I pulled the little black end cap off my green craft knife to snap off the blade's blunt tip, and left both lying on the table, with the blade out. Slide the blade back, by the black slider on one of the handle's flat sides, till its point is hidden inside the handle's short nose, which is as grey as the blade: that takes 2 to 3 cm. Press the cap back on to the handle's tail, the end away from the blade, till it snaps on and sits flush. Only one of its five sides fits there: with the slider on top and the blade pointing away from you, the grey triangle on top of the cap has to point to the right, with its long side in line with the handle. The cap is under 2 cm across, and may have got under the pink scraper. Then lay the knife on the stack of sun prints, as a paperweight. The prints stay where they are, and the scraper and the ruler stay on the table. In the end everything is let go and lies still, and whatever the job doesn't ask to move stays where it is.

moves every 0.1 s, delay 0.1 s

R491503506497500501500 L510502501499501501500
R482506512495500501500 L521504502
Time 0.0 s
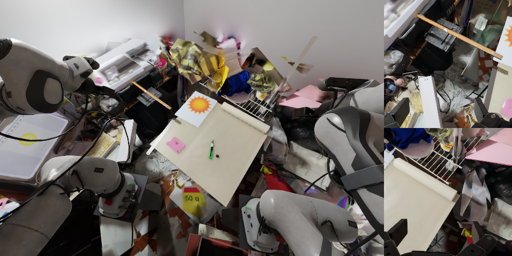C559 R615616336511587549599497484088e573573189 L395621372508588547599499483089e389574221

R465515521490501503500 L541509502497503502500
R451520528486501504500 L558513502496504502500
R438529531482501505500 L573520500495505502500
R432537531480502506500 L580525498494505503500
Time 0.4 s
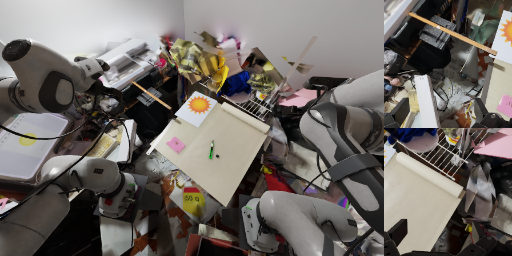C559 R603623341510591540599496484088e575566197 L408624371507590543598503479089e388572224

R429544527479502506500 L582530496494506503500
R429549523478502507500 L581533493494505502500
R430552518479502506500 L580536491494505502500
R430553514479502506500 L579537489494505501500
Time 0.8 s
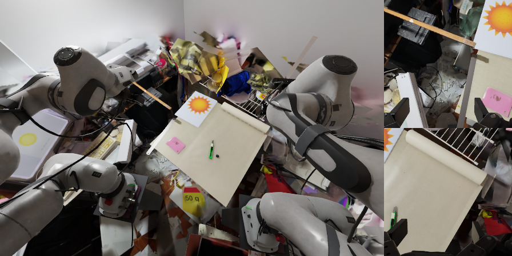C559 R585635346507597525599497484088e577556211 L428632368506593538596505473089e387566229

R431556511479503506500 L578539486494505501500
R432557508480503506500 L578540485494505501500
R433560506480503506500 L557527490496503500500
R434562505480503506500 L537515496497501499500
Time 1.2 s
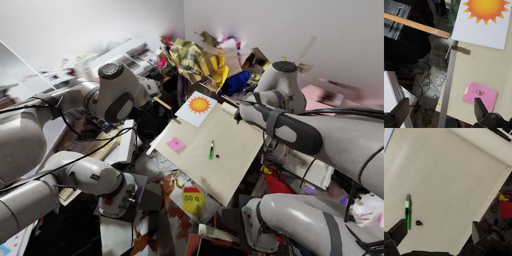C559 R564655348502600503599498483088e578548234 L450646362504595532594508465089e389559239

R435564504480503506500 L520503501
R436566505480503506500 L512497503
R438569504479504506500 L510495502
R440572503478504507500 L508495502
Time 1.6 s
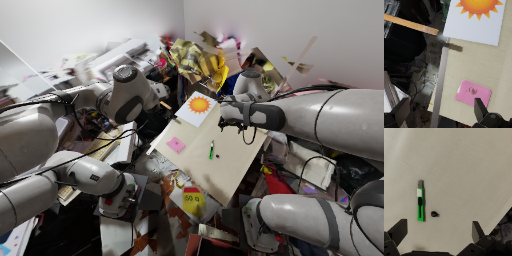C559 R549672346499599486598498483088e578547255 L454648362504595530593507465089e390556243

R446572503476504507500 L507497501
R452570504475504507500 L505499500
R464559505477504506500 L503500499
R474547505478504505500 L502501499
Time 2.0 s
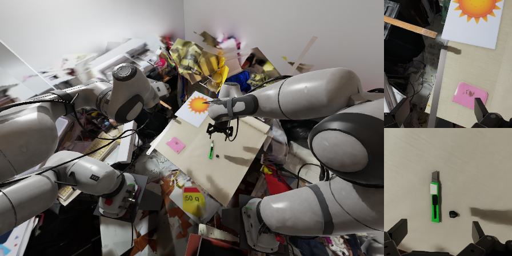C559 R535693345494594465598500481088e578554282 L455647363506595530594505466089e390556244

R484527505485503503500
R491511506491503501500
R495499505495502500500
R497492503497501499500
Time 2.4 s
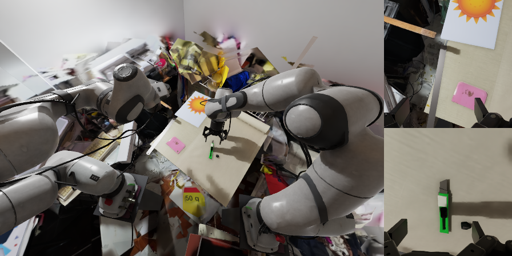C559 R531704346489587453598501479088e579563299 L455647363506595530594505466089e390556244

R499490501
R499492500
R500494499
R500496499
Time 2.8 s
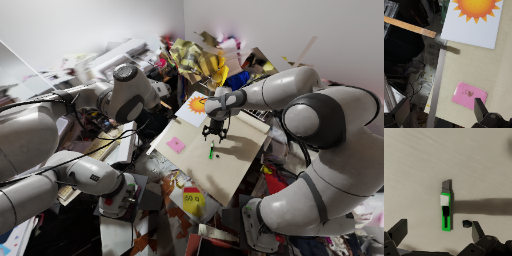C559 R530703346489587451598500479088e579564300 L455647363506595530594505466089e390556244

R501498499
hold
hold
hold
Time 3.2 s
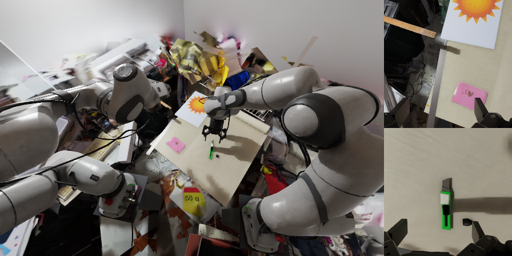C559 R530702346490586451598499479088e578564299 L455647363506595530594505466089e390556244

hold
hold
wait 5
R501503499496500501460
R502506500493500502460
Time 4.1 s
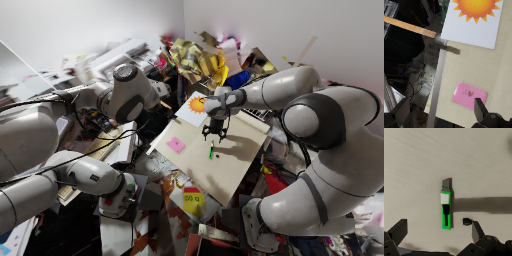C559 R530702346490586451598499478086e578564300 L455647363506595530594505466089e390556244

R503514503487500503460
R501520507483500505465
R499523510484500506476
R497526512485500506486
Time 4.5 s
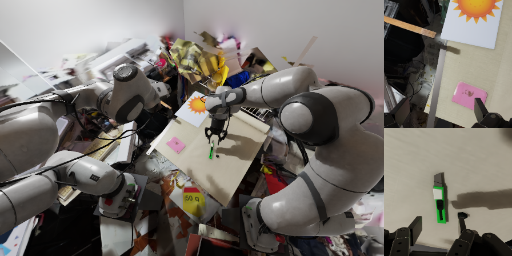C559 R532703344489579440598497478044e579568304 L455647363506595530594505466089e390556244

R496525511487500506500
R495520510490500505500
R495517510493500504500
R495516509496500504500
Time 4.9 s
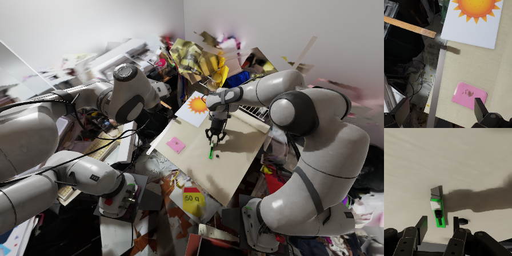C559 R532708345487572432597497478039e580576312 L455647363506595530594505466089e390556244

R496514508498500503500
R497513507499500503500
R498512506
R499511506
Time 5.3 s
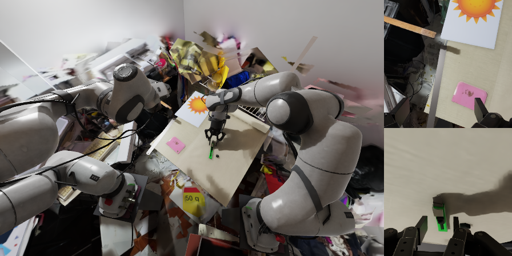C559 R532710345486571431597498478039e580578314 L455647363506595530594505466089e390556244

R499511506
R499511506
R498510507
R498510507
R498509507
R498509507
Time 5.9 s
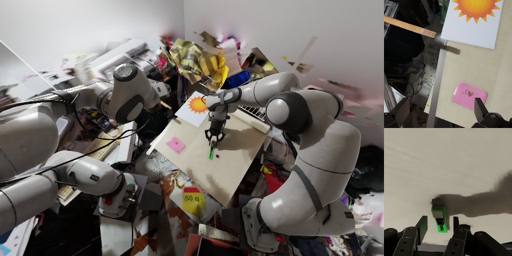C559 R532711345486571431597498478039e580579315 L455647363506595530594505466089e390556244

R499509506
R499507505
R500505503
R499502502
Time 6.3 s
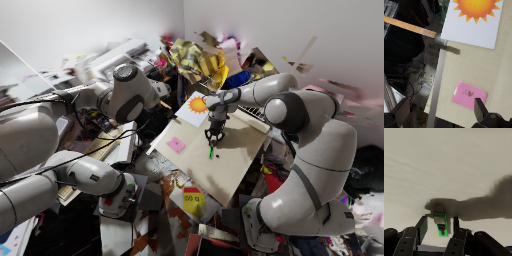C559 R532713347484570431597500478039e580581316 L455647363506595530594505466089e390556244

hold
R499498500
R499498499
hold
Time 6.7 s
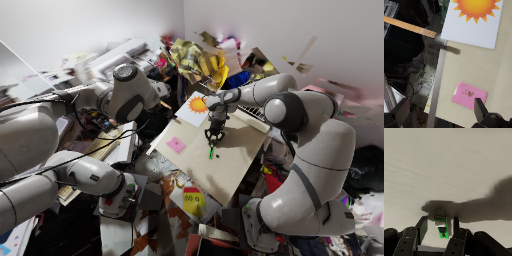C559 R531713347484570431597500478039e580582316 L455647363506595530594505466089e390556244

R502499499
R502499499
R503499499
R502499499
R502499498
R502499498
R502499498
R502499498500499499460
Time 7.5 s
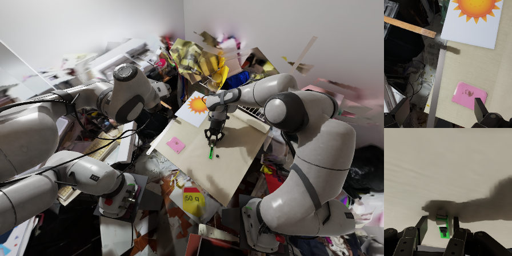C559 R531713347484570431597501478039e580582316 L455647363506595530594505466089e390556244

R502499498500499499460
R502499498500500499464
R501499498500500499474
R501499499500500499482
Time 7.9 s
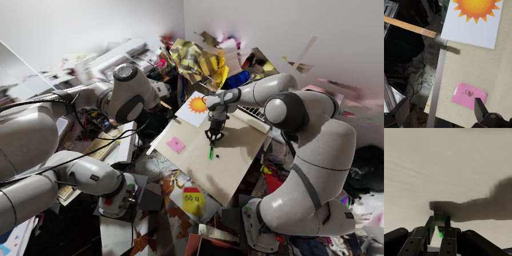C559 R531713347484571431598500478018e580581316 L455647363506595530594505466089e390556244

R500500500500500500482
R500500500500500500482
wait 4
R500493501500502500490 L508506496499502501500
R499486502 L515512492498503501500
R499480504501510500490 L530523485496505502500
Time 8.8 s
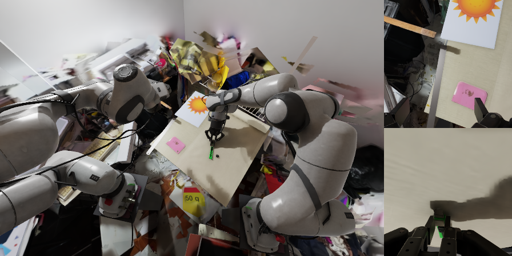C559 R532712347485571431598500478018e581580315 L456648362505595530593506465089e391555245

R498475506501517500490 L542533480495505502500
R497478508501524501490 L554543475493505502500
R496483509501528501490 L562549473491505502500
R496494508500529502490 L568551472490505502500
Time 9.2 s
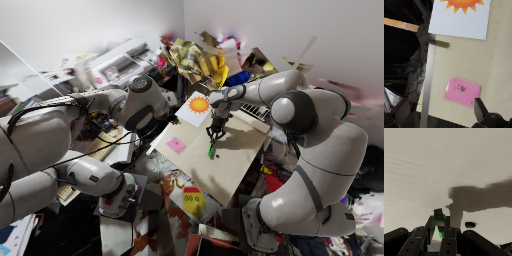C559 R532707350476573435593499464018e583576313 L465656356504596528591509459089e393553249

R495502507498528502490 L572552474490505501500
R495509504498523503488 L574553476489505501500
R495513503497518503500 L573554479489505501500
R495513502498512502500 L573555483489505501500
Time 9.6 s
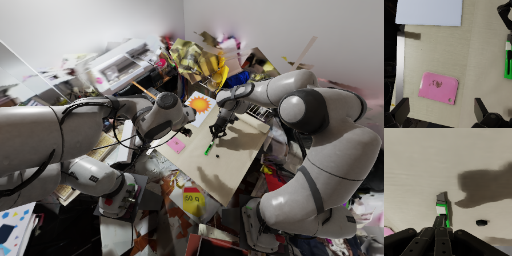C559 R532708352459572444581499441000e586573310 L484672345502598521586509450089e403548265

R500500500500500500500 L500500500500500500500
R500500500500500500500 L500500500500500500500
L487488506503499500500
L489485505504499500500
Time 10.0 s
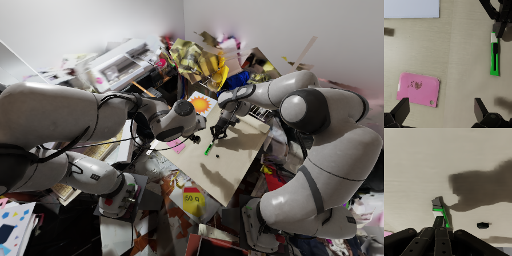C559 R532709351458572445579499439000e587573310 L491679342501599517585508447089e409547276

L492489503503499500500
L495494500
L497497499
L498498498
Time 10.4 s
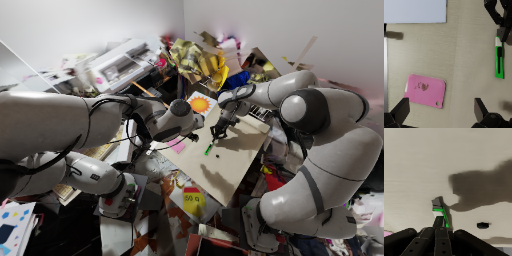C559 R532709351458572445579499439000e587573310 L489676343501598521585510448089e407547271

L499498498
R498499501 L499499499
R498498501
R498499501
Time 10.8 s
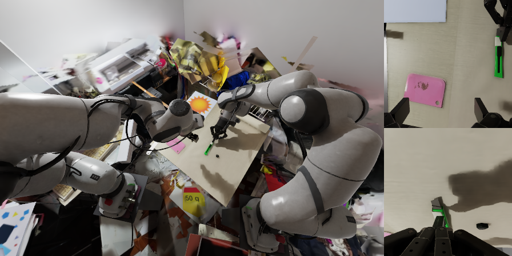C559 R533709351459572445579499439000e587573310 L489676343501598520585510448089e407547271

R499499501
hold
hold
hold
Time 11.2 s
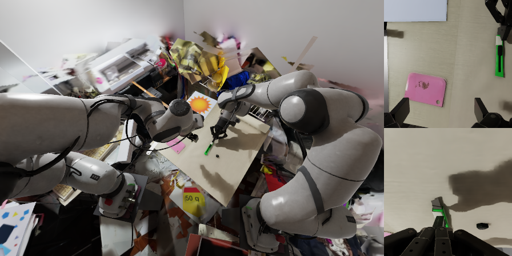C559 R533709352458572445579499439000e586573310 L488676343501598520585510448089e407547271

hold
hold
hold
hold
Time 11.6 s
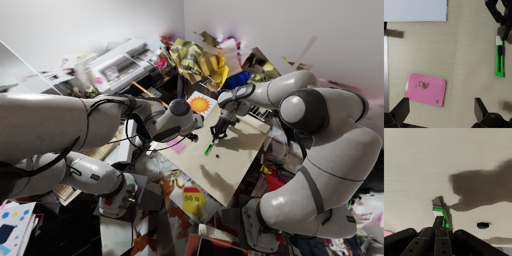C559 R532709352458572445579499439000e586573310 L488676343501598520585510448089e407547271

hold
hold
hold
R498496499503499498540
R496492498506497496540
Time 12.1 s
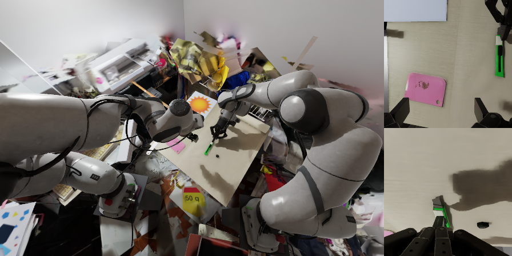C559 R532709352458572445579499439003e586572309 L488676343501598520585510449089e407547271

R494486497510495494540
R493482495513493491540
R496482492515493489540
R499482490515493488540
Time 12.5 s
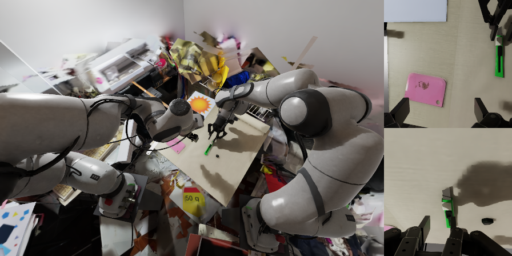C559 R529705352462576448582501442037e584570306 L488675343501598520585510449089e407547271

R503487490513495489540
R506491491511496490537
R508497493508498492527
R509501495506499494518
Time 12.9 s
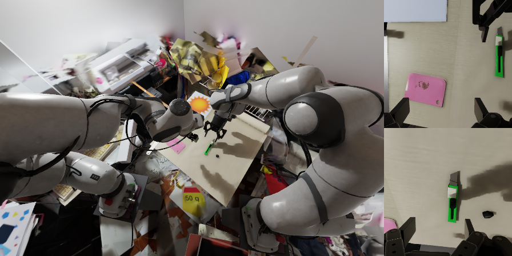C559 R527699351470583454585502447080e580563299 L488675343501598520585510449089e407547271

R509504496504500495508
R508505497504500495500
R508505498503500495500
R507504498503500495500
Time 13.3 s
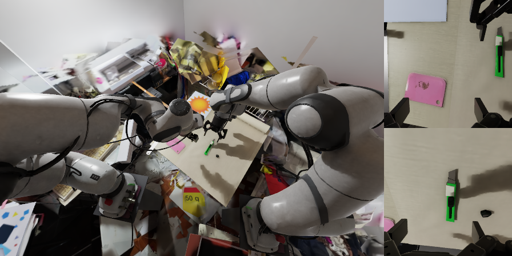C559 R528700350471585455585501447088e580562297 L488675343501598520585510449089e407547271

R505503498503500497500
R503501498
R502499499
R502499500
